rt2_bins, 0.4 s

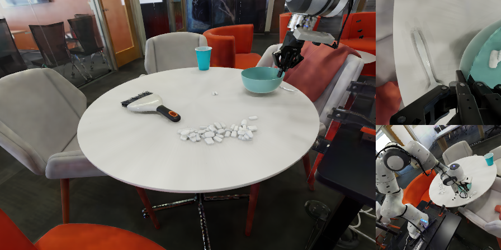R 462 -206 71, 12 16 -98, 64 74 20, 4. Camera 184 625 371, 60 -58 -55, -73 -68 -7

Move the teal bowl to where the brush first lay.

0 128 128 123 128 128 128 254
